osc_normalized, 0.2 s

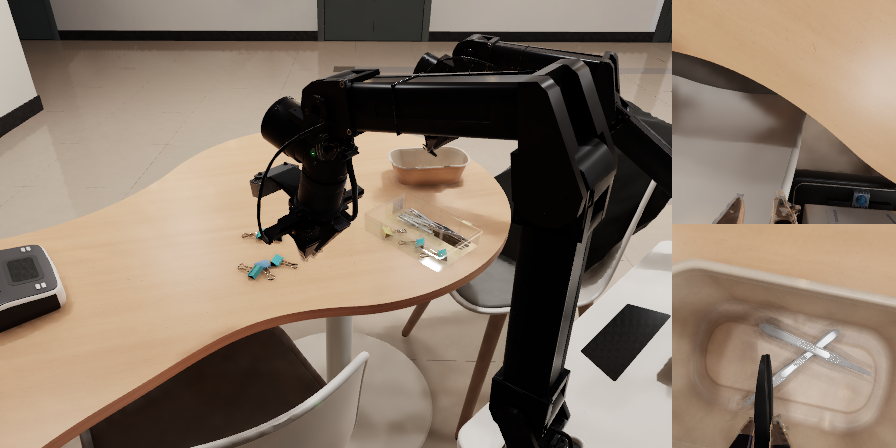R 549 -168 87, 37 -11 -92, -43 -90 -6, 8. L 353 343 141, 25 1 -97, 4 -100 0, 14. Camera -119 709 565, 63 -56 -53, -66 -75 0

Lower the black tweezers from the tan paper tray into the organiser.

[-0.084, 0.125, -0.009, 0.011, 0.035, 0.083, 1.00, 0.000, 0.000, 0.000, 0.000, 0.000, 0.000, 0.68]
